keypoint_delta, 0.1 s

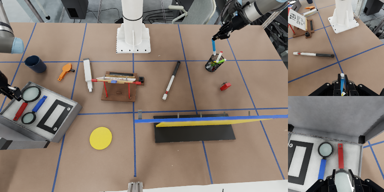R -633 662 275, -5 97 -23, -98 0 21, 40. L 452 566 650, -44 89 12, 35 4 94, 15. Camera 804, 4 91 41, 100 -5 0

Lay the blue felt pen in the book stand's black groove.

R497515507504499495495499498 L427500501507506472506500506
